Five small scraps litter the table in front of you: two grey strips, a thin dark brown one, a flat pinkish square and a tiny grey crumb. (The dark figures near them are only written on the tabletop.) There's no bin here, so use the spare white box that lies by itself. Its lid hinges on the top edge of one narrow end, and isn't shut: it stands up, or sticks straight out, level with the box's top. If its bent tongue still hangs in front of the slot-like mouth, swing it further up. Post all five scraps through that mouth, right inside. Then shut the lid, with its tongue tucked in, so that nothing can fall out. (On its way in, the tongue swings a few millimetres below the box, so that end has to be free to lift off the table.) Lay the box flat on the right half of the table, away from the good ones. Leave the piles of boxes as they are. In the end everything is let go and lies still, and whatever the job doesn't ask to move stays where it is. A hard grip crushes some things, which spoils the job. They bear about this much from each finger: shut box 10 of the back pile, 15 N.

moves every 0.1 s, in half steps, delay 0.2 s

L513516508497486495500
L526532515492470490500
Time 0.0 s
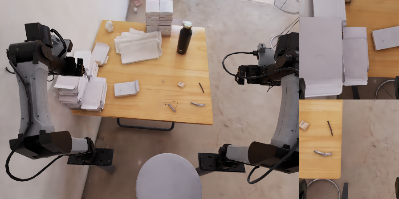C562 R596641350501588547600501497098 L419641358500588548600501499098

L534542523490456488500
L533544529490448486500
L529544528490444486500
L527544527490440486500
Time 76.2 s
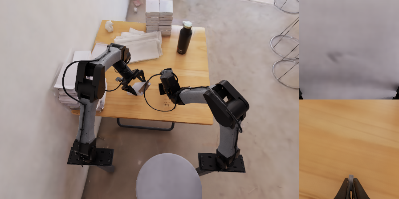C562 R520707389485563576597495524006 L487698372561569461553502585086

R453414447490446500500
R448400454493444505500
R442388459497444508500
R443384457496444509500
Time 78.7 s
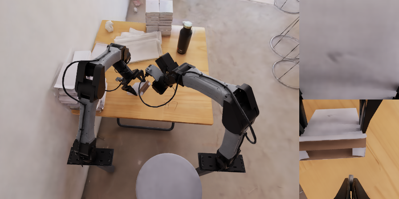C562 R503687368456586526555503583006 L487698372561569461553502585086

R498482498
R500484498
R500484500
R500490500
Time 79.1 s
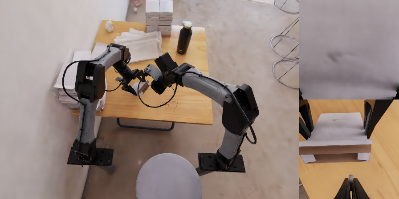C562 R502686367454585526554504584006 L487698372561569461553502585086

hold
hold
hold
R493506503498498500500
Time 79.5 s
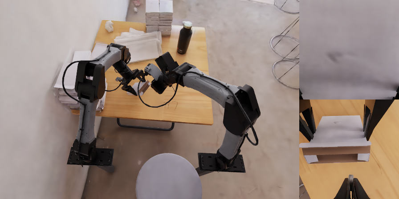C562 R501684367453584527554503584006 L487698372561569461553502585086

R485512505
R480518509
R480532509494498497500
R482542509493500495500
R484550509491500492500
R489546506491500494500
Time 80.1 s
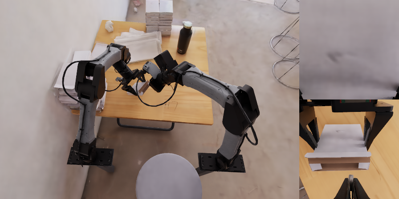C562 R499681369451582529553502585006 L487698372561569461553502585086

R491544506493502495500
R491542506493502495500
R488544508493502495500
R490548508493502495500
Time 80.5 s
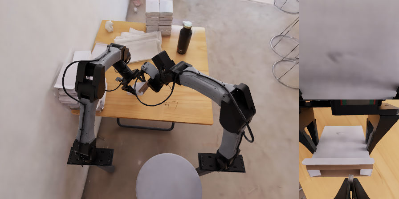C562 R497683369451582528552502585006 L487698372561569461553502585086

R495546507493502495500
R497542504491504494500
R500540502491504494500
R500538502491504494500
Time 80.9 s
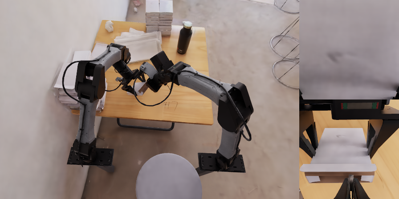C562 R495684370451582528552502585006 L487698372561569461553502585086

R500538502491504494500
R500538502491502494500
R502536500493502495500
R506532499493502493500 L504498499
R508530499495504493500 L506496499
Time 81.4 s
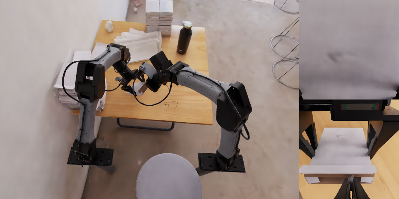C562 R494685371450582527552503586006 L486699372559570461553503585086

R508526499495502493500 L506494499499498494500
R509524498495502495500 L508492499499498494500
R507522497497502495500 L509492498497498493500
R507520497 L508490499499498494500
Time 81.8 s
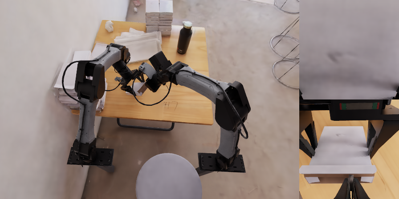C562 R494686371450583526552504585006 L485700372558571461553503585086

R507518497 L508490499499498494500
R507518497 L508490499499498494500
R507516497 L508490499499498494500
R507516497 L508490499
R507516497 L508490499
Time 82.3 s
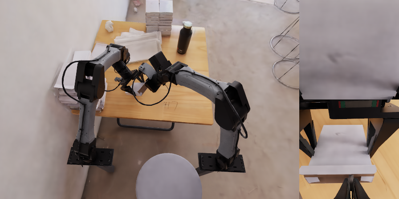C562 R494687371451583526552504585006 L485700372559571461552503585086

R507516497 L508490499
R507516497 L508490499
R507516495 L509492498
R507516495 L508492499
R505516495 L507492497
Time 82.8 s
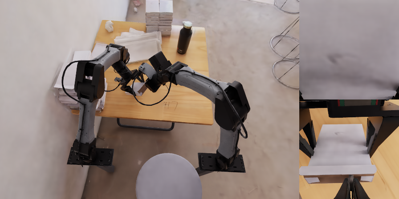C562 R494687371451583527553504585006 L485700372560570462551503586086

R505516495 L507492497
R505516495 L507492497
R505516495 L506492499
R505516495 L504492499
R505516495 L504492499
R505516495 L504494499
R505516495 L504494499
R505514495 L504494499
R505516495 L504494499
R505514495 L504494499
R505514495 L504494499
R505514495 L504494499
R503514494 L504494499
R503514494 L502494498
R503514494 L502496498
R503514494 L502496498
R503514494 L502496498
R533488478 L502496498
R560464460 L502496500
R551468469
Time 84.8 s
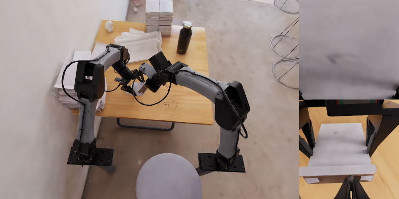C562 R495687371452583527553503585006 L486700372561570462551503586086

R521472488 L482506507503500507500
R497466504507496507500 L461534513503500519500
R495464503509496508500 L461542513500500520500
R495464505509496508500 L466542510500500520500
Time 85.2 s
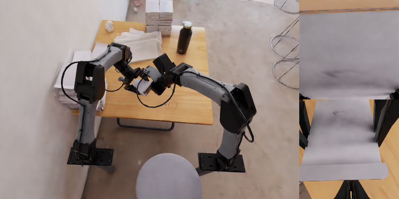C562 R501688367457587524555505584006 L491694371566564462552497585086

R495464505509496508500 L468542508500502520500
R495464503509496508500 L472540507500502520500
R495462503508496510500 L475540504501504518500
R495462505508496510500 L479536502499504516500
